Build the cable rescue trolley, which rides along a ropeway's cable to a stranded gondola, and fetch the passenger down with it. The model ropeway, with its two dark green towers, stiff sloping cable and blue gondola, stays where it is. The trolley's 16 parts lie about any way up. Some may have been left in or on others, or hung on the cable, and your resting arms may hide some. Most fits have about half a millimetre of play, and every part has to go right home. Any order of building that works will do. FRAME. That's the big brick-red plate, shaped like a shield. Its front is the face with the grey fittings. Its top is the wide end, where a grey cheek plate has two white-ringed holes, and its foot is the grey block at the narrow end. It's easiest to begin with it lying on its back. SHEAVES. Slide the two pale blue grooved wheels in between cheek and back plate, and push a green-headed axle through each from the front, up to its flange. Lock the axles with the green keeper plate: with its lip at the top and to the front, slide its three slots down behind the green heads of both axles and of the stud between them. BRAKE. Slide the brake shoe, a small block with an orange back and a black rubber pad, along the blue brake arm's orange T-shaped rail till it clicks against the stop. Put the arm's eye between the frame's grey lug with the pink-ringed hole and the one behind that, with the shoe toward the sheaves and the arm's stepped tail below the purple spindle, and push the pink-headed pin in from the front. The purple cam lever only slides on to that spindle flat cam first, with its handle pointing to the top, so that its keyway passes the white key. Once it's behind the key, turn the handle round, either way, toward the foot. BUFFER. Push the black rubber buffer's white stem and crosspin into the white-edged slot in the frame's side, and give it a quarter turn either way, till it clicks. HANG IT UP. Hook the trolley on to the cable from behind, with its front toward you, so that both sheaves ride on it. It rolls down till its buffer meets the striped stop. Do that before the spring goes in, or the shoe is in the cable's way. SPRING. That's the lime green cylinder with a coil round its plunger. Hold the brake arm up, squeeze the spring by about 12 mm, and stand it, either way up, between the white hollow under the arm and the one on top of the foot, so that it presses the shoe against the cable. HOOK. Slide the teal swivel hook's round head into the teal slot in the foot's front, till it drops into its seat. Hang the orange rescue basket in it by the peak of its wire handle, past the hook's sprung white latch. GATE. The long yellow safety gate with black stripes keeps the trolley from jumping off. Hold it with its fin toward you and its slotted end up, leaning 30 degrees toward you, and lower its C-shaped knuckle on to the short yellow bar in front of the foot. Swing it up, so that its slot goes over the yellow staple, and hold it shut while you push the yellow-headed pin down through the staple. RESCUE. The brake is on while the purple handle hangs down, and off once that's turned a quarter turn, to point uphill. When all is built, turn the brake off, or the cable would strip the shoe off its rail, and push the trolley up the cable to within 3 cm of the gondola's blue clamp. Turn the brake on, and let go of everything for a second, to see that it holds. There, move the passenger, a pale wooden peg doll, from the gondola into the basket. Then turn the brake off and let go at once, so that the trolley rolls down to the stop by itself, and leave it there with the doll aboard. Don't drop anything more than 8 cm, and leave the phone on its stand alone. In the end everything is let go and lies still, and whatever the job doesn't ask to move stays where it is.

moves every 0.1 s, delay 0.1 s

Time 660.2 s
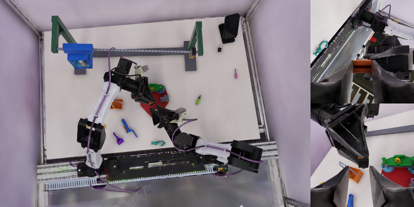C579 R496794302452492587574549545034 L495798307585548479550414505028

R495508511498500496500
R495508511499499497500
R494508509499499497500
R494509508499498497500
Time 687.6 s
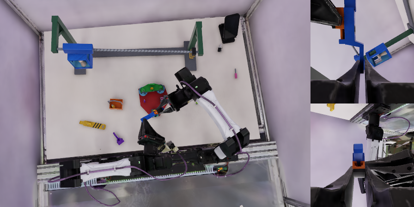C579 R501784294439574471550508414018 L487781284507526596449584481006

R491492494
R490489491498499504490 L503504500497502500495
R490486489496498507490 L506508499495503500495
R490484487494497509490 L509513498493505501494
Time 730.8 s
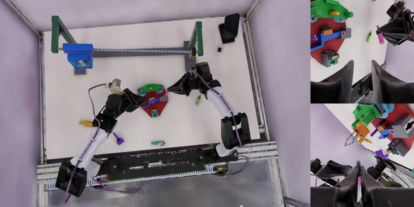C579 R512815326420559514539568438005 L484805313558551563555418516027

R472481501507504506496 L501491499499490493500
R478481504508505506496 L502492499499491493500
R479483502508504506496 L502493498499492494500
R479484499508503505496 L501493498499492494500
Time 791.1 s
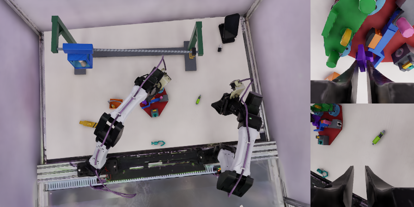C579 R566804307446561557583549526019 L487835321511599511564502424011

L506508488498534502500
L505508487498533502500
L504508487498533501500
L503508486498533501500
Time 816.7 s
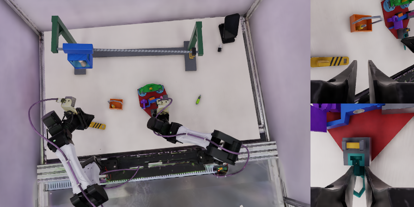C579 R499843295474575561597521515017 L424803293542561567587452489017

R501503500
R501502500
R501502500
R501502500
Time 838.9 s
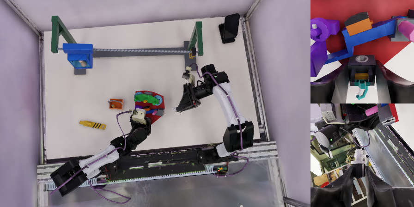C579 R522791297413540472541591501019 L488827292534553578594475476038

R485498503495500506490 L515441518518497481490
R484498503495500506490 L515444517517497481490
R485499503495500506490 L515451515514497483490
R487499503494500506490 L514464512511499486490
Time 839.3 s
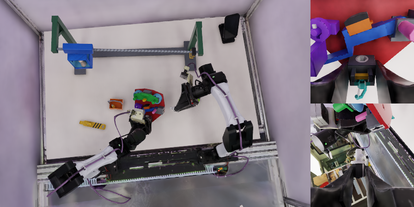C579 R520792298413540472541591502019 L488819294535543583592471476038

R490499501494500506490 L513475509507500489490
R492499500493500506490 L512481507505501491490
R493498499493500505490 L510484505504501493490
R493498498493500505490 L508488504503501495490
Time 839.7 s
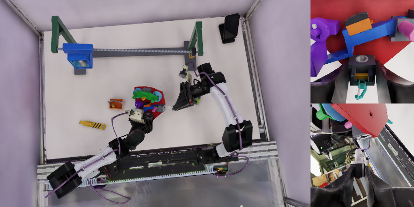C579 R519792299412540473541591503019 L490815296537537585591467475038

R494498498493500505490 L506492502502501496490
R494499498494500505490 L505495501
R497499498495500504490 L504498501
R498500498497500502490 L503500500
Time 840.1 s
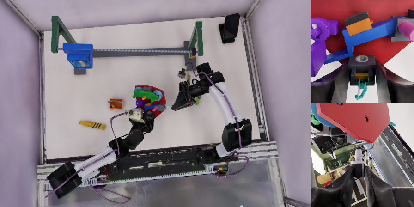C579 R517791299411535471537593498019 L491813297538533586590464474038

L502501500
L502502499
L502502499
L501502499
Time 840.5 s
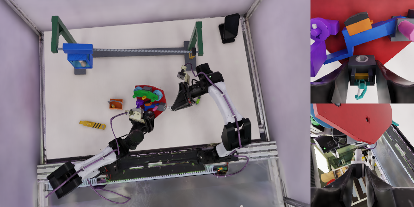C579 R517791299410534471536593497019 L492812297539533586590464474038

hold
hold
hold
hold
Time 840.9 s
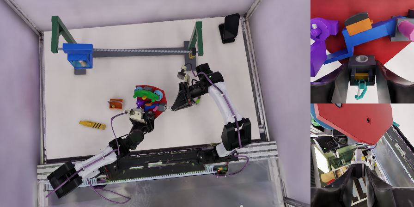C579 R517791299410534471536593497019 L492813297539533586589464473038

hold
hold
R500501499
hold
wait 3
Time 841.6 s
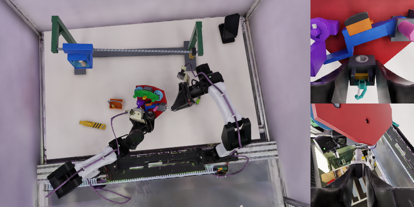C579 R517792299410534471536593496019 L492813297539533586589464473038

hold
hold
hold
hold
hold
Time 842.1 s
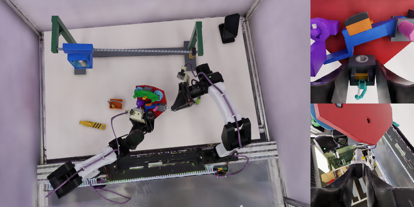C579 R517792299410534471536593496019 L492813296539534586589464473038

hold
R501501499
R501502499
R501502499
R500502500
hold
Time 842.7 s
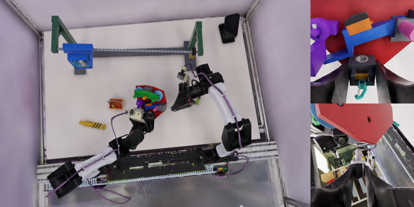C579 R517792298410534471536593497019 L492813296539534586589464473038

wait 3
R501502500
R502503500
R502502500
R501502501
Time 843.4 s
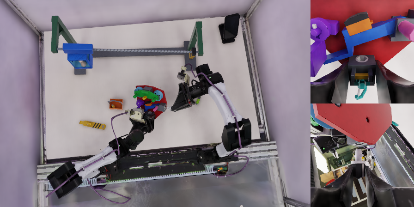C579 R517792298411534471536593497019 L492813296539534586589464473038

hold
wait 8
R499501501
R497502501
R495503501
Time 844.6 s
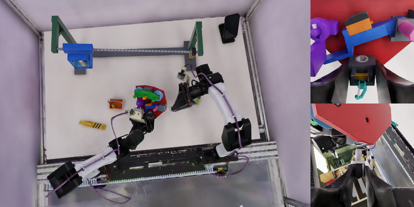C579 R517792298411534471536593497019 L492813296539534586589464473038

R494503502
R493504502
R492503501
R492503501
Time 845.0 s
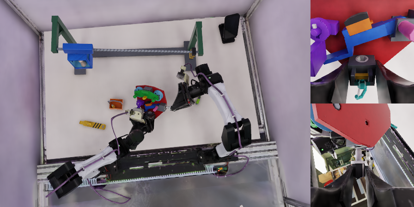C579 R516793299410534471536593499019 L492813296539534586589464473038

R492504501
R493503501
R495503501
R496502501
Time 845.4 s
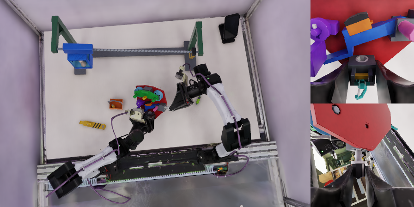C579 R515793299410534471536593498019 L492813296539534586589464473038

R497502500
R497502500
R497502500
R497502500
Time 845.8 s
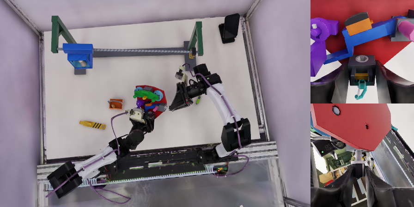C579 R514793299411534471536593498019 L492813296539534586589464473038

R498502500
hold
hold
hold
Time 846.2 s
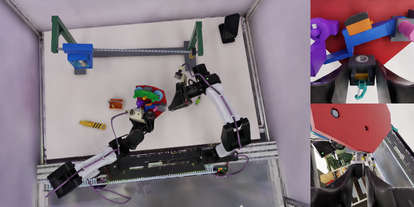C579 R514794299411534471537593497019 L492813296539534586590464473038

hold
R498500501
R496501502
R494501503498500500490
R493500503
R493500504
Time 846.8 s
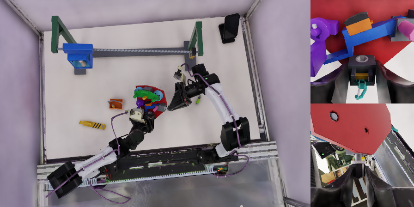C579 R513794299411534470537593495019 L492813296539534586590465473038

R492499504499501501490 L501498501
R494498504 L504498499500502499490
R496498503 L507498496499504499490
R498498502501500500490 L510498494499506498490
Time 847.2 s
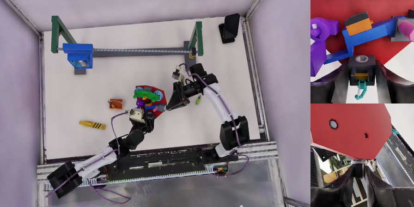C579 R511795300411534470538592493019 L492813296539534586590465473038

R499499502 L513498492499508498490
R499499502 L516498489498509498490
R499500502 L518498487498511497490
R499499502 L518498488498511497490
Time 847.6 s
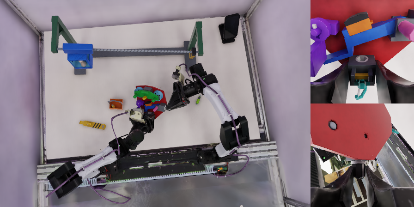C579 R511795300411534470538592493019 L492813296539534585590465473038

R499499502 L517498488498510497490
R499499502 L517498488498510498490
R499499502 L517498488498510498490
R499499502 L513498492499508498490
R499498502 L510498494499506498490
R499498502 L508498495499505499490
R500498503 L506498497500504499490
R500497503 L504498499500502499490
R500497503 L503498499
R500497503502501501490 L501498501500500500490
R500497503 L499498502500499500490
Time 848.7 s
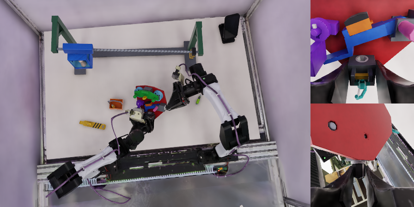C579 R511795300411534470538592492019 L492813296539534585590464473038

R500496503 L499498503
R500497503 L499498502
R501497502 L500498502
R501497502 L500498502
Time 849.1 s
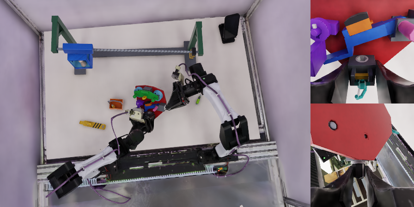C579 R511795300411534470538592493019 L491813296539534586590465474038

R501497501 L500498501
R501497501 L501498501
R501497500 L501498501
R501497499 L501498500
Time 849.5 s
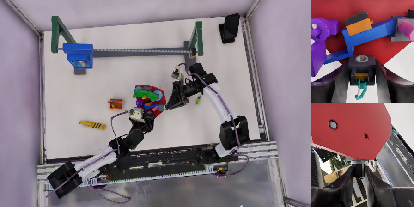C579 R510795301411534471537593493019 L491813297538534586590465474038

R501497499
R501498499
R501499498
hold
